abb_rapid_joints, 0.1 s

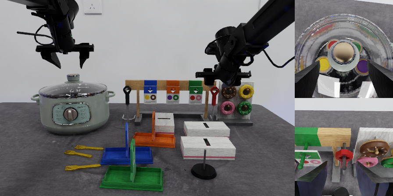R joints 10 109 80 -8 8 7, 532 -236 159, 80 -1 -60, -1 -100 -1, 40. L joints -8 113 112 -50 -10 -13, 519 269 229, 64 10 -76, 16 -99 0, 67. Camera -224 -15 309, 97 3 -25, 3 -100 0
T_ROB_R: MoveAbsJ [10.4,109.1,79.6,-8.2,8.4,6.8], vmax, fine, tool0;
T_ROB_R: g_MoveTo 40.2;
T_ROB_L: MoveAbsJ [-7.6,113.4,112.3,-49.9,-10.2,-13.0], vmax, fine, tool0;
T_ROB_L: g_MoveTo 66.7;

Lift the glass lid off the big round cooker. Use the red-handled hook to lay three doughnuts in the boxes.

T_ROB_R: MoveAbsJ [9.6,113.6,82.2,-5.3,7.9,6.1], vmax, fine, tool0;
T_ROB_R: g_MoveTo 40.5;
T_ROB_L: MoveAbsJ [-6.8,117.4,113.1,-46.6,-9.8,-12.6], vmax, fine, tool0;
T_ROB_L: g_MoveTo 66.1;
